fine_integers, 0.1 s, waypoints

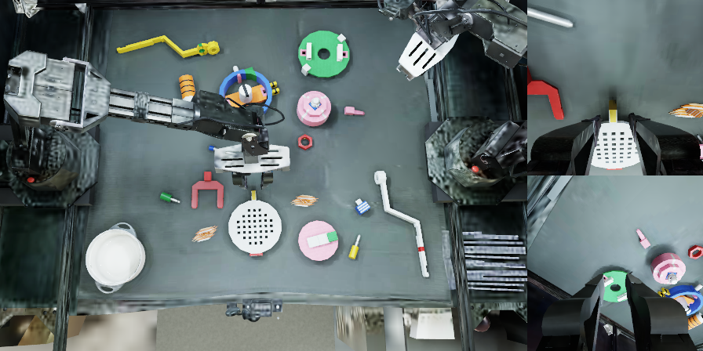R 156 -293 193, 12 14 -98, -74 67 1, 21. L -55 18 53, -23 -3 -97, 3 -100 3, 27. Camera -264 -1 990, 24 0 -97, -1 -100 0
15640,-29275,19349,-11991,27172,1260,2083,-5541,1826,5291,30902,385,-3626,2674

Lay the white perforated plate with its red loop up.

15832,-30246,19400,-11703,27389,1208,1961,-6360,1830,5050,30959,551,-3708,2718
